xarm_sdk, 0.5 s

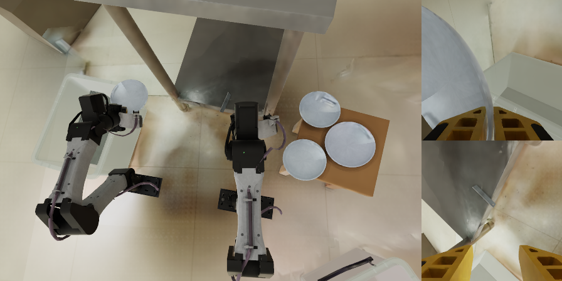R 250 -181 422, 53 15 -84, -78 -30 -55, 36. L 262 282 344, 54 8 -84, -84 1 -54, 3. Camera 31 -214 1126, 21 17 -96, 17 -98 -14
right.set_servo_cartesian([250.4, -180.9, 422.1, -146.9, -2.5, -70.6])
right.set_gripper_position(330)
left.set_servo_cartesian([261.6, 282.0, 343.7, -147.0, 4.4, -87.9])
left.set_gripper_position(28)

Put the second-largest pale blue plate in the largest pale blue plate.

right.set_servo_cartesian([211.7, -110.2, 416.3, -146.6, -0.4, -50.6])
right.set_gripper_position(336)
left.set_servo_cartesian([228.9, 202.2, 337.9, -149.4, 2.0, -105.7])
left.set_gripper_position(0)
